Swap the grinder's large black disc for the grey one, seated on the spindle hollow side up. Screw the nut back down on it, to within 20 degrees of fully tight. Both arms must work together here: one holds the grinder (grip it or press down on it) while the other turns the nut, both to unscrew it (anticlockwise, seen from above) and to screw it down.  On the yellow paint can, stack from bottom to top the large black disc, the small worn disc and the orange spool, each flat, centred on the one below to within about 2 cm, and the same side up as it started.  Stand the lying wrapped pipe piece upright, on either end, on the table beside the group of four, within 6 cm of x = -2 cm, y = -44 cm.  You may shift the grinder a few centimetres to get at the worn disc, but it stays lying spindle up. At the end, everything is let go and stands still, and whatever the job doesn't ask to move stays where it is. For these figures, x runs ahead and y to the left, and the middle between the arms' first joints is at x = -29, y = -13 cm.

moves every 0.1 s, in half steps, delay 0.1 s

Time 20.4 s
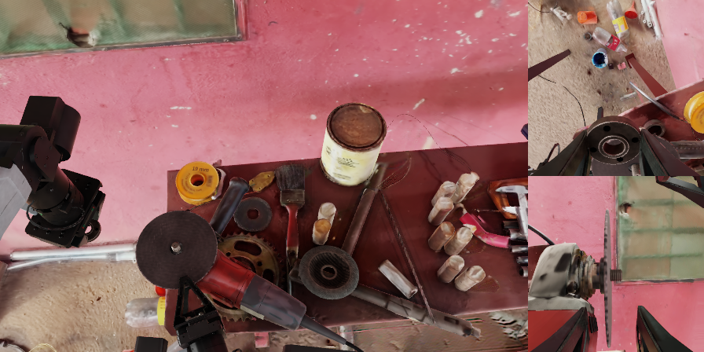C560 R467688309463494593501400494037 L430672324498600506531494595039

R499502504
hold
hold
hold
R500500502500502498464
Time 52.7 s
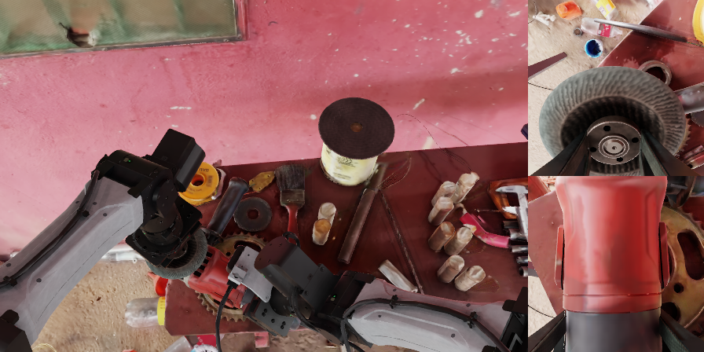C560 R494702308446580526544501590056 L462687322498600507561495579039

L501518498495536505490
L501518498495536505490
L501518498495538505490
L501518498495540505490
L501516498496554507490
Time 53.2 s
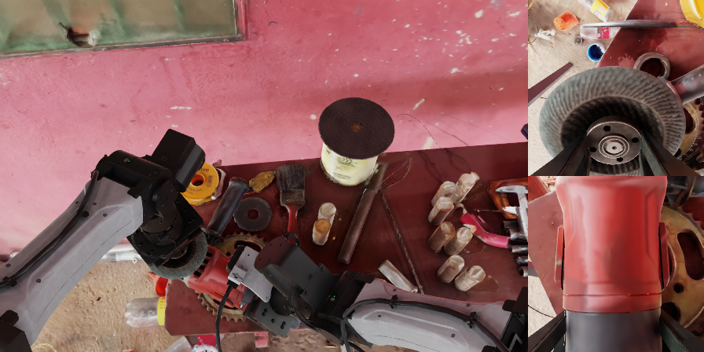C560 R494702308446580526544501590056 L462687322499600507577496564039

L501514498496566507490
L501514498496584509490
L501514498494598510490
L501512498494616512490
L501512498494628512490
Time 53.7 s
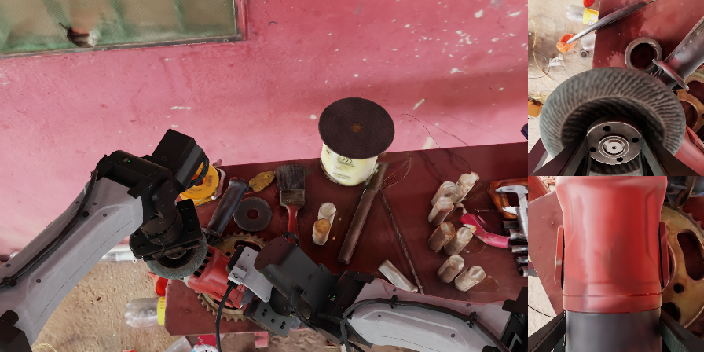C560 R494702308446580526544501590056 L462687322499600507597499524039

L501512498495634513490
L504510499495638513490
L504508499495640513490
L504504501495642513490
L505504503496638511490
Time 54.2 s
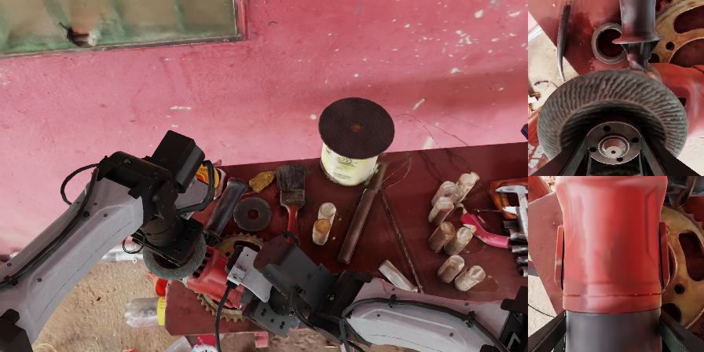C560 R493702307446580525544501590056 L462688322499600506585505447039

L505502505496632511490
L505502505496616511490
L503500505498602511490
L503500505498582509490
L505500505497566507490
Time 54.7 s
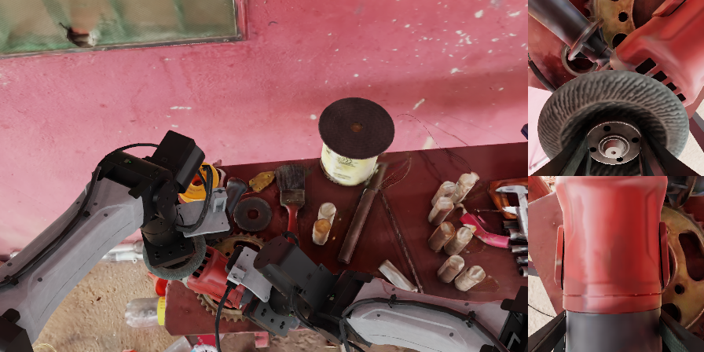C560 R493702307446580525544501590056 L462688322499600506529506404039

L503500505499544504490
L505500505499532504490
R504500501 L505500503499528504490
R505500503 L505500503499526504490
R505500503 L505500503499526504490
